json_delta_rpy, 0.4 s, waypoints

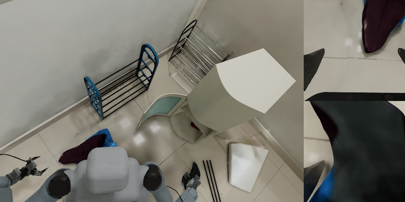R -24 -709 6, 42 -40 -82, -70 -72 -1, 101. L 147 452 173, 46 -59 -67, -79 -62 0, 100. Camera -11 -6 1804, 35 -20 -91, -7 -98 19

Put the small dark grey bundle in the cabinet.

{"right": {"position": {"x": 2.4, "y": -2.6, "z": -6.9}, "rotation": {"roll": 0.1, "pitch": 0.1, "yaw": 0.0}, "grip": 0.98}, "left": {"position": {"x": 0.2, "y": 0.0, "z": 0.0}, "rotation": {"roll": 0.1, "pitch": 0.1, "yaw": 0.2}, "grip": 1.00}}
